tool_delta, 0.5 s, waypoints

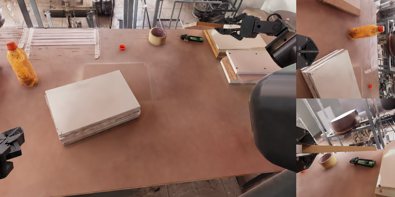R 367 517 804, -61 48 64, -1 80 -60, 16. L -285 537 260, -6 61 79, 100 0 8, 0. Camera 728, 9 80 60, 99 -11 0

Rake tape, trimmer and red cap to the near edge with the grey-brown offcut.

R502488503502499500484 L500500500
